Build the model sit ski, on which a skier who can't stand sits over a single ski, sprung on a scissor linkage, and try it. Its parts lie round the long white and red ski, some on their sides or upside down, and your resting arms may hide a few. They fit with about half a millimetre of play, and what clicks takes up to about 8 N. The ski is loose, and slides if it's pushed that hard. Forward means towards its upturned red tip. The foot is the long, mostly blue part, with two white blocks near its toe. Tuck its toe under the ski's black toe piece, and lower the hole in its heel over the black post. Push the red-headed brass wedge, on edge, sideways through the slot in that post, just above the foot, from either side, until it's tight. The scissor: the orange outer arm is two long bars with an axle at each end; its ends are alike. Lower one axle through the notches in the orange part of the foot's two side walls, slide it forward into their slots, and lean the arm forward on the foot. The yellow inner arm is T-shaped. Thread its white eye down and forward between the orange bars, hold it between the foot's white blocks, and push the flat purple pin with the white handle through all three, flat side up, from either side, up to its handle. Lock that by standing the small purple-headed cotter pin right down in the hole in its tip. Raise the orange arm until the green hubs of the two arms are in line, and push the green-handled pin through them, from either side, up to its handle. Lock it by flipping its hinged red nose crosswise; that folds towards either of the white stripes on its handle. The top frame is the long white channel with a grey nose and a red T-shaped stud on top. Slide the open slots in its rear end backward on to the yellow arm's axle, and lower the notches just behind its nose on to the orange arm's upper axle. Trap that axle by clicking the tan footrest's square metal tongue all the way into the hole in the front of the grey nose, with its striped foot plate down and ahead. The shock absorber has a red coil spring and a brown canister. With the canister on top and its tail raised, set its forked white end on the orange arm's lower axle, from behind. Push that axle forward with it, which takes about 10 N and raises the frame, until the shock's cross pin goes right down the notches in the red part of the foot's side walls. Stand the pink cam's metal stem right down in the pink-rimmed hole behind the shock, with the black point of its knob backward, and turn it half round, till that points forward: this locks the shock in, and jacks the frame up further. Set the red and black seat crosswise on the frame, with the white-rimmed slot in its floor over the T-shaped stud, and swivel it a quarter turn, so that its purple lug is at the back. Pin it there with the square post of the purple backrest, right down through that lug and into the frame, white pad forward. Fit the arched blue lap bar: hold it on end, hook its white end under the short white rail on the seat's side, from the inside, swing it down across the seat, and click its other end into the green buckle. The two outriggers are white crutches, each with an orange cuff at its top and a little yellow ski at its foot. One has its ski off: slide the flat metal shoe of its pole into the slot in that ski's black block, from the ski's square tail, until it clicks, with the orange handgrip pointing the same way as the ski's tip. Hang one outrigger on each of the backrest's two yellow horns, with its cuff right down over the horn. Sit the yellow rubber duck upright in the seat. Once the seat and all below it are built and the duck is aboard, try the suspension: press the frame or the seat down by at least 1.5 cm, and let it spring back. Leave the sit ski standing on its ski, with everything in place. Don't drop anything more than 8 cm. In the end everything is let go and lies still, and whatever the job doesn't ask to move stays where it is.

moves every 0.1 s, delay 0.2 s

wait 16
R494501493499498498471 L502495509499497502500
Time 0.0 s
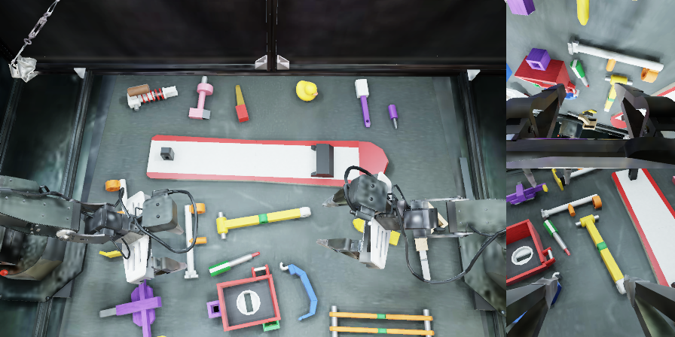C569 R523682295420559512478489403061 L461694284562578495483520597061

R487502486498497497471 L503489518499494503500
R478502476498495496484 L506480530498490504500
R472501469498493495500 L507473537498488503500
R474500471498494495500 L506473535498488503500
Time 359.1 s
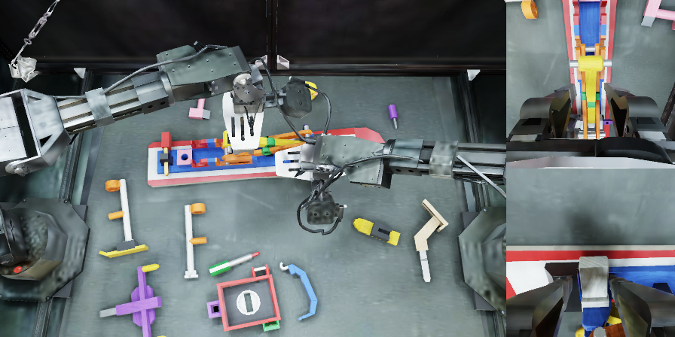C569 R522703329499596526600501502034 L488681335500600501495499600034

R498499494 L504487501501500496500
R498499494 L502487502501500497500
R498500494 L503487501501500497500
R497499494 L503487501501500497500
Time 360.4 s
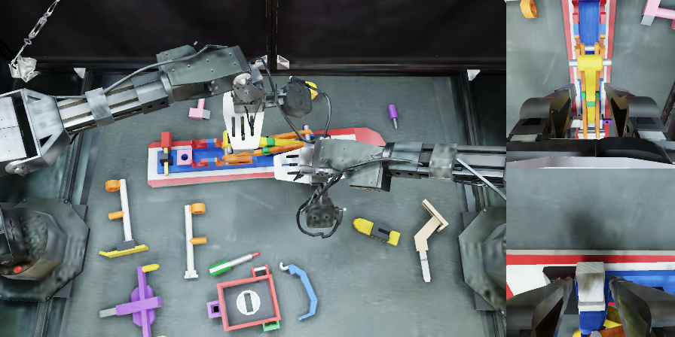C569 R521703327498597526600501503034 L488681336501600501495499600034

L503488501501500497500
L503488501501500497500
L503487501501500497500
L503488501501500497500
L503488501501500497500
L504487501502499496500
L502486502502499496500
L501485503502499497500
L491478507501497497500
L482471511502495496500
L474466515502493495500
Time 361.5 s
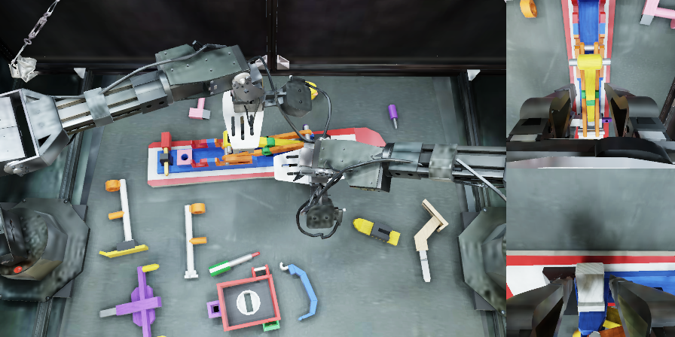C569 R521703327498597526600501503034 L488680336501600502494498600034

L469466515502493495500
L467468514502493496500
L466468512502492496500
L465470510502493496500
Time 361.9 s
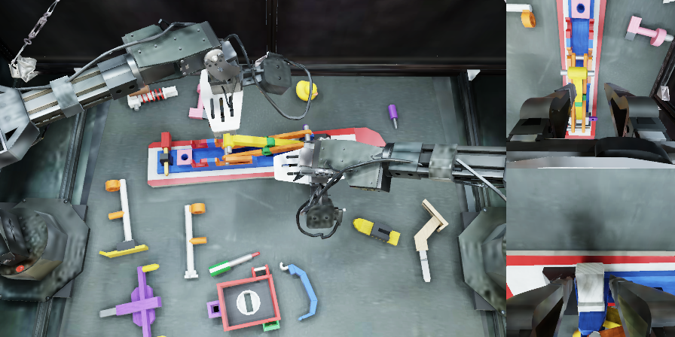C569 R521703327498597526600501503034 L478670342505600504486497599034

L465470508503493497500
L475479505502495497500
L475480503502495497500
L470479503502493497500
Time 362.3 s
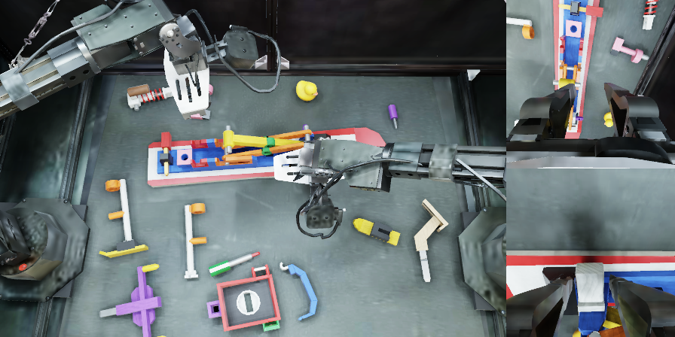C569 R521703327498597526600501503034 L467662345507600506478495597034

L464476503502492497500
L472481503502494498500
L472483501502494498500
L468483499502493498500
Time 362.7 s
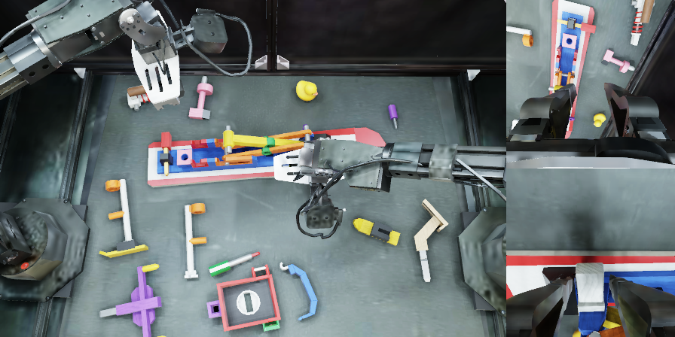C569 R521703327498597526600501503034 L457656347509599509471494596034

L462481499502492497500
L472486500502493497500
L471488497502493498500
L468488494502493498500
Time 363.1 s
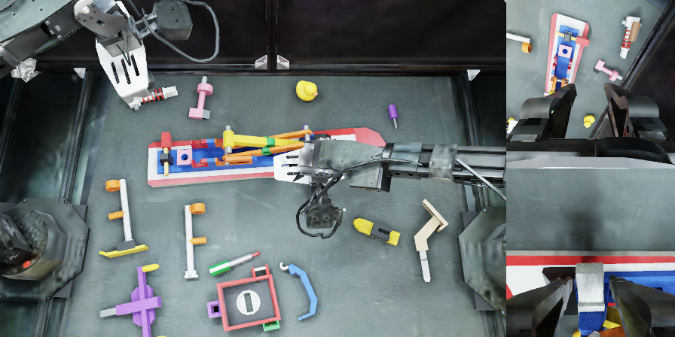C569 R521703327498597526600501503034 L446651347511599512463493593034

L462486493502492498500
L471490496502493498500
L471493493502493499500
L468493490502492499500
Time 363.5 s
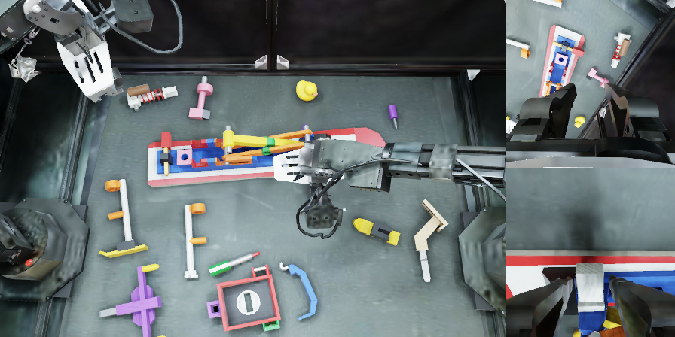C569 R521703327498597526600501503034 L435647345512598515456492589034

L462492488502491498500
L472494492501493498500
L473497491501493499500
L471499487501492499500
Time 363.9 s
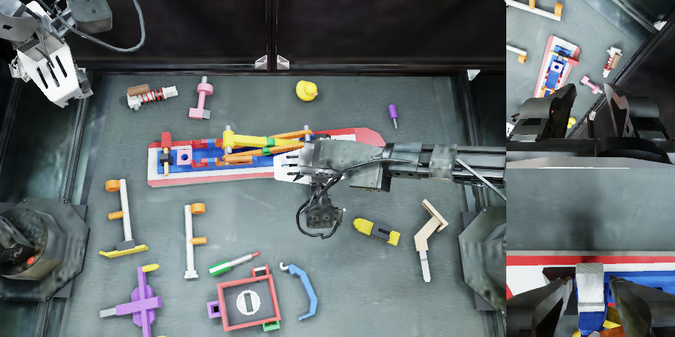C569 R521703327498597526600501503034 L423644342513597519448490585034

L479499490501494499500
L489500496500497500500
R501489498 L498502499
R500478495 L500503500
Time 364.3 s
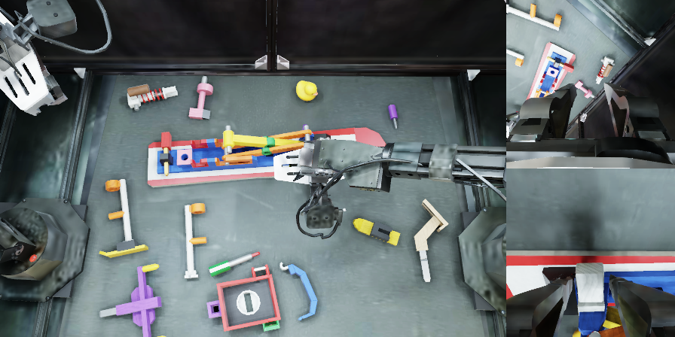C569 R521703327498597526600501503034 L416643339513597522443490581034

R493467494500496502500 L500502501
R484463495500493504500 L501502501
R482465497500493505500 L501502501
R487476498500495504500
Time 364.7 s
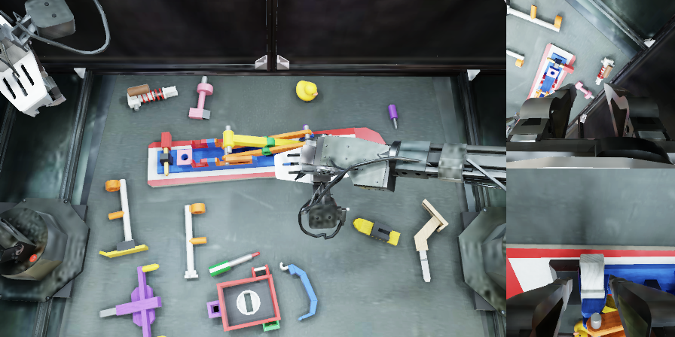C569 R520695326497597525600501506034 L416643338513597521443490581034

R486481500500494505500 L500502501
R484484501500493505500 L501502501
R483485502500494505500 L501502501
R485486503500495505500 L501502501
